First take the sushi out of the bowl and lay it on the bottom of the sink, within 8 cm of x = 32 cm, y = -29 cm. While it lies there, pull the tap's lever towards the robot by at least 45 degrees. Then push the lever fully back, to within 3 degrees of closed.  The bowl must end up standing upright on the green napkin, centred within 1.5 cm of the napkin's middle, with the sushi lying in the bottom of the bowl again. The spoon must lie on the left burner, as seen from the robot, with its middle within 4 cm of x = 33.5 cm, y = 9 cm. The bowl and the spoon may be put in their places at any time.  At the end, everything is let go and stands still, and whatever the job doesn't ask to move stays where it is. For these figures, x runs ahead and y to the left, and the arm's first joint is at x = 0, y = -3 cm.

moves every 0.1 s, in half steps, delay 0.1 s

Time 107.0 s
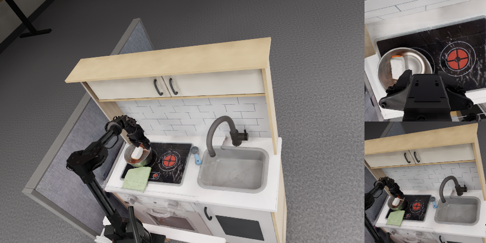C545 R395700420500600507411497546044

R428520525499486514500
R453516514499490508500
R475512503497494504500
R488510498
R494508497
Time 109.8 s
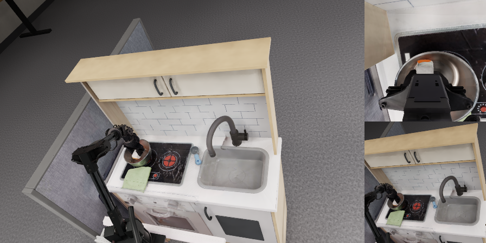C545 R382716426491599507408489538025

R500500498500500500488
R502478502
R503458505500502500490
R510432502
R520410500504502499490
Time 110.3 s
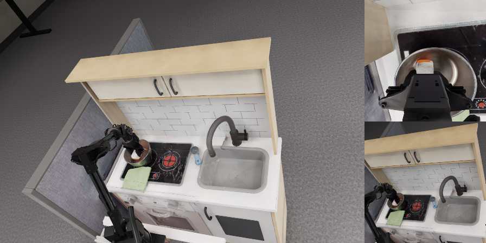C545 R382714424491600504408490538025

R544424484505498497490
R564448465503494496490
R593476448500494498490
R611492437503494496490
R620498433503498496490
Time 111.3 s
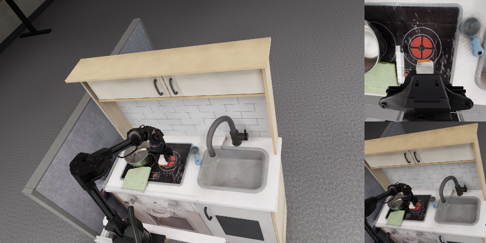C545 R420703400491600504404491525025

R622504425499498496490
R622504425499500496490
R625506432499498496490
R626512438496496497490
R625522462496498497490
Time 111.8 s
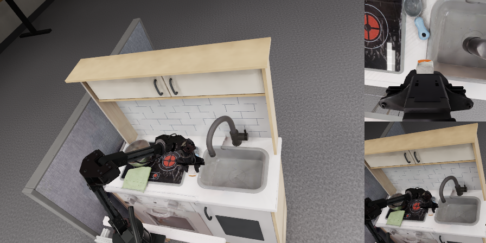C545 R448705385494600505402493517025

R623530484496498497490
R614544509496494499490
R607552524496492499490
R579566521496494499490
R555576512496496499490
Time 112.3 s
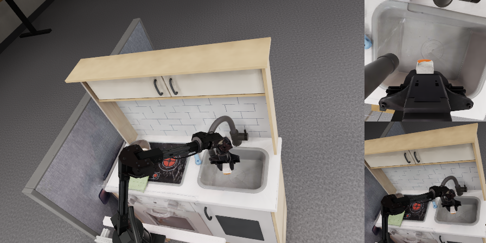C545 R475713387497600505401496513025

R526564501
R509550494
R503524493
R505504493
R505500493
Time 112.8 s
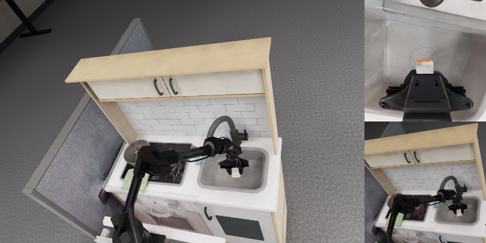C545 R480724389496600504401496512025

R505498493
R505498495
R503500496
hold
hold
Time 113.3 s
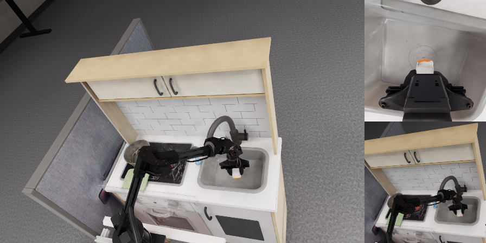C545 R480724388497600503401496512025

hold
R502510498
R502520498
R500534498500502502490
R500542498
R500536500
R500524502502500500490
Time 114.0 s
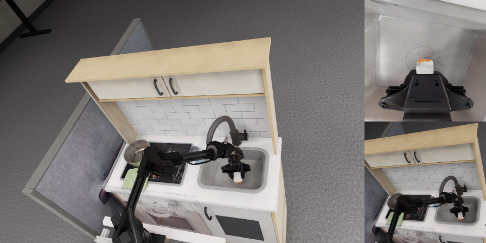C545 R480731387496600502401496512025

R502510502502500498518
R501502504502502500518
R502500502502502500513
hold
hold
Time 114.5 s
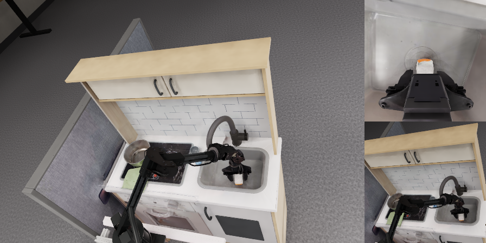C545 R480733387497600502401496512040

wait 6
R500480502
R502462502
R512434521513502496484
R523408539528504493484
R537398562545506490489
R548400572555506488500
R547408574557506488500
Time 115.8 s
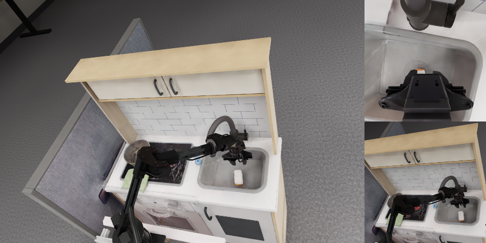C545 R486716397501597525401498513026

R546414572555508490500
R535438562544506492500
R526460556534504492500
R514498545517502497500
R502528541
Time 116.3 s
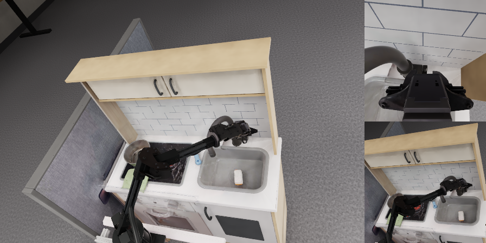C545 R495698411511579560402500518026

R496536532
R493528525
R495514517
R496502509
R495500505
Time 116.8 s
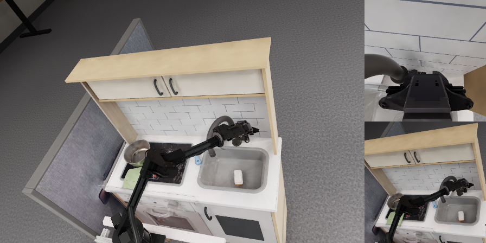C545 R496703416511579560401500517026

R497498506
R497500504
R497498506
R497498504
R497500504
hold
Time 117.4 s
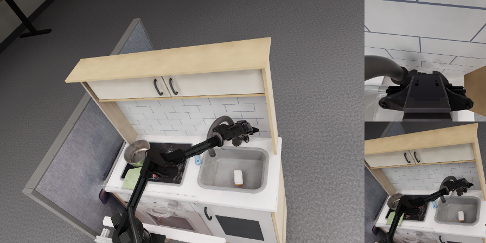C545 R496703416511579560402500518026

hold
hold
R500500502500500500474
R500502500500500502474
R500500500500500500487
R502500498500500498494
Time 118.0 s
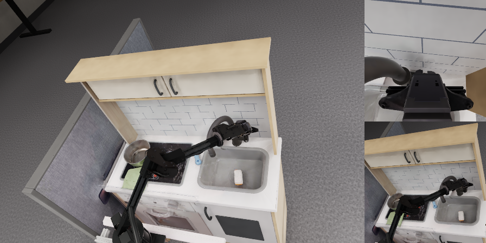C545 R495703416510579560401499517007

R502500500500500500493
R502500500500500500494
R502496488509500496493
R504492478520502493494
R504494476532504490493
R502498478539502487493
R497506481541502489494
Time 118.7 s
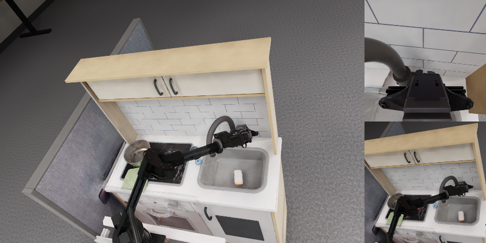C545 R495703415513566574401500517007

R493512480540502491494
R493512482540500491494
R497510483543500490494
R497510483543500488493
R497510483543500488494
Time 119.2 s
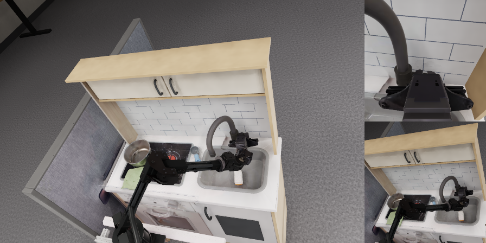C545 R494704411518533593402504518007

R499510486543500488493
R501508486543500486494
R500508490535502488493
R498512491526500493494
R499508494513500496494
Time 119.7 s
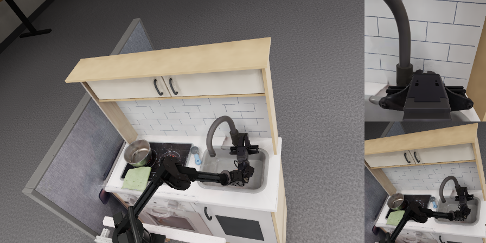C545 R493705409520500598402507520007

R499506494
R499502496
R499502496
R499502496
R499502496
R501502496
R501500496
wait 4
R496492509491498502494
R492482519480496507494
R497482518470498509494
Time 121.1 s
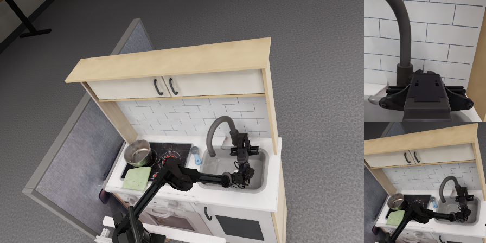C545 R493705409519496598402508520007

R499482516464498509494
R501482516460498509494
R503482519460500509494
R502482521460500509494
R503482519460500509494
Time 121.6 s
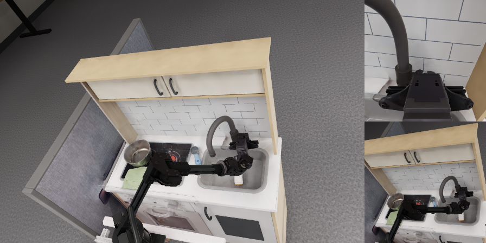C545 R494704411518530594402504518007

R505482519460500509494
R504482521460500509494
R500492522460500509494
R498498522461498511494
R498498522462498509494
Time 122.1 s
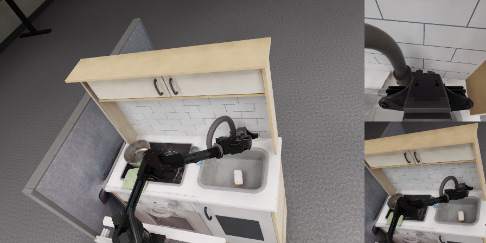C545 R495703415513564575401500517007

R500498520464500508494
R500498520470500507494
R501498518477500504494
R499498516490500500522
R500498512498504500522
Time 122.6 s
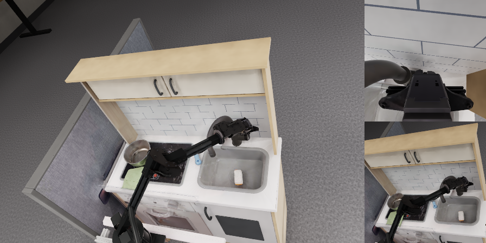C545 R495703416506583556401497515009

R500498510500504500516
R500494508
R499494508
R496494509
R499496506
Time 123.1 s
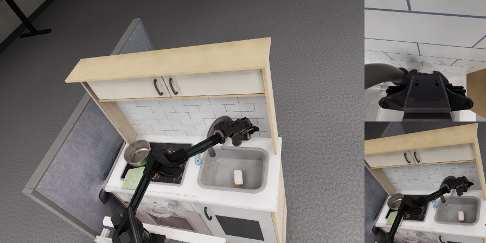C545 R496704417507583555402496517026

R499496504
R502496502
hold
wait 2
R503482486505500497500
R504466470507502495500
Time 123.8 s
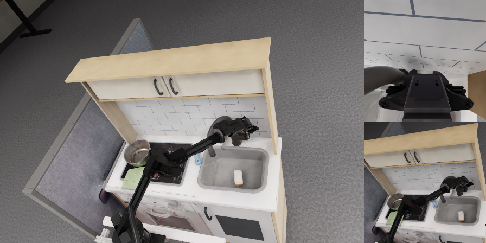C545 R496704417507583555402497518026

R493470448496500497520
R484486436486500499520
R464530422464500506511
R444564418445496512500
R438578417438496515500
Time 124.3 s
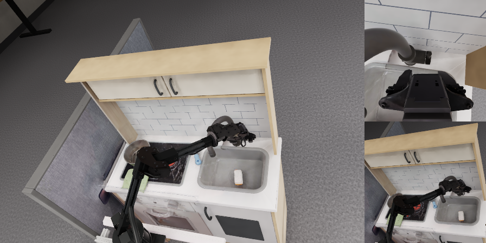C545 R491705404508591540402501517044

R441582416438496515500
R452560440457496512500
R464542463472498511500
R481522480484500507500
R487512492495500505500
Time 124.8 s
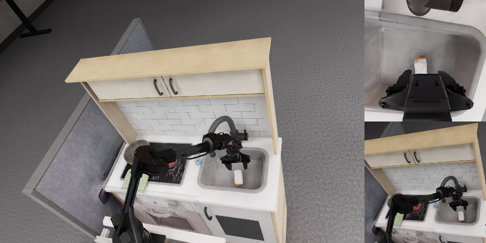C545 R482719390502600504401501516044

R491508494
R493506495
R495502495
R495502495
R494502497
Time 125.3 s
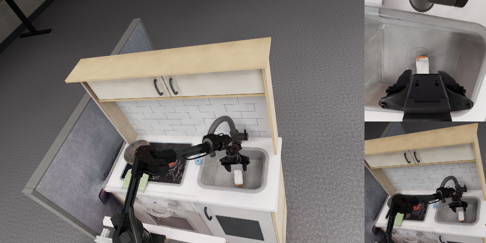C545 R482720389501600503401500516044

R496502499
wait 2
R500514500
R502530502
R500552502
R502568502
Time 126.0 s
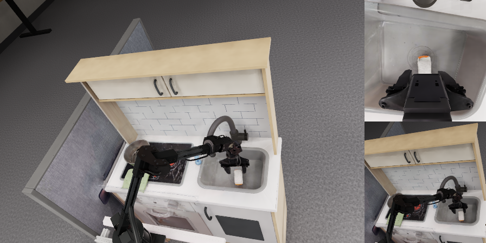C545 R481724389499600502401498516044

R501554504502500498500
R499538504
R503516505
R503504505
R502502502
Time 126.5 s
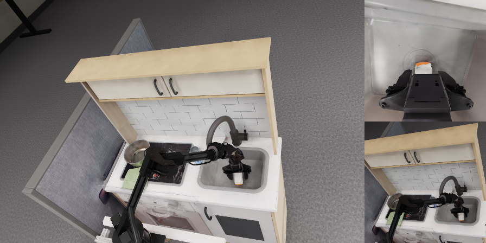C545 R481733388499600501401499516044

R502502502
R503500505
R503500505
hold
hold
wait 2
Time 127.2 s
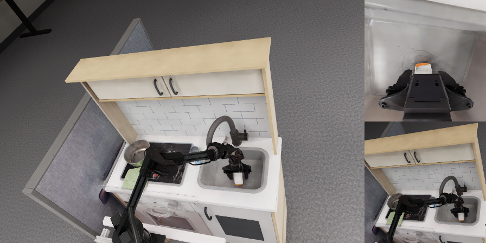C545 R481733389500600502401499516044

R500500502502500500469
R500500500500500500469
R502500500500500500480
R500500500500500500488
R498500500500500500489
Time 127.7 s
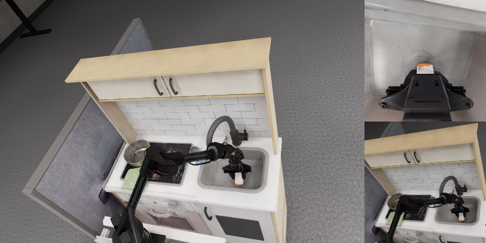C545 R481733389500600502401499516025

R500500498500500500489
R500480500
R500460498
R485430491
R471402482
R442398471500496498490
R422406461501494496490
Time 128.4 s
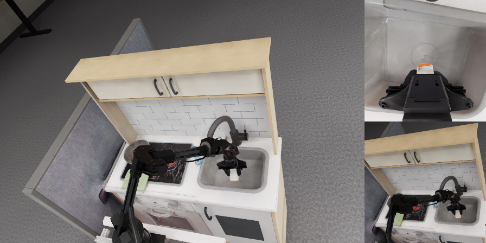C545 R477721386499600502401499516025

R400418467501494496490
R392426478501494496490
R384444511501494496490
R381460537503494496490
R379476559500490498490
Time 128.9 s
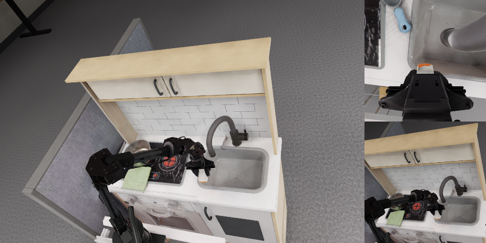C545 R451705382499600502401498514025

R379484569500488498490
R380490573500488498490
R381490571498488500490
R381492571498488500490
R379496571498488500490
